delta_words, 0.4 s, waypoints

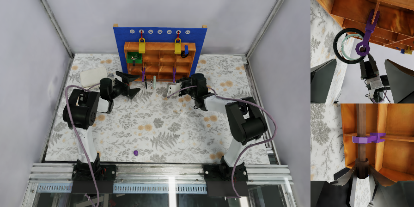R 154 866 640, -48 46 75, 0 -85 52, 20. L -94 865 622, 65 21 73, 2 -97 26, 89. Camera 981, 0 87 50, 100 0 0

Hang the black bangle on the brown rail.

R left 11 up 2 away 1 tipaway 0 close 12 L tipaway 0 open 1
